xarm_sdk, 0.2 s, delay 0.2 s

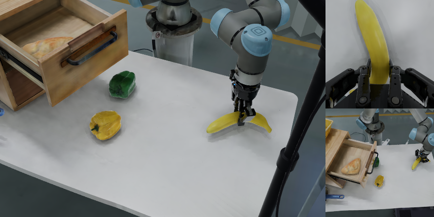R 222 592 38, 0 -1 -100, -45 -89 1, 37. Camera 895 1075 929, -42 -54 -73, -79 61 0
arm.set_servo_cartesian([221.8, 592.3, 38.3, 179.7, -0.1, -27.0])
arm.set_gripper_position(356)

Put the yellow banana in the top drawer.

arm.set_servo_cartesian([261.3, 529.8, 127.3, 180.0, 0.1, -27.0])
arm.set_gripper_position(0)
